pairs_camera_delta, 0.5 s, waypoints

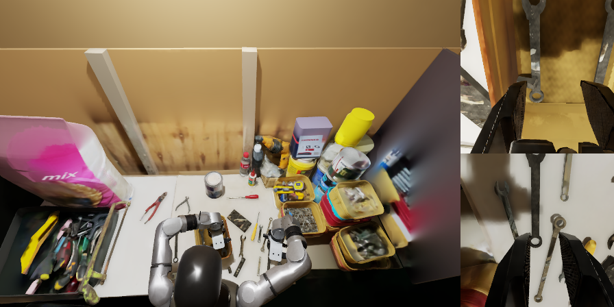R 190 429 869, -5 78 62, -98 -16 12, 22. L -65 394 926, 1 67 74, -97 17 -15, 44. Camera 1051, 2 -66 -75

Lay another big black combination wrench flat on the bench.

R: position x=+0 y=+0 z=+0 rotation rx=+0.0 ry=+0.0 rz=+0.0 grip=-1 | L: position x=+8 y=+4 z=+9 rotation rx=+1.0 ry=-0.3 rz=-0.1 grip=+1
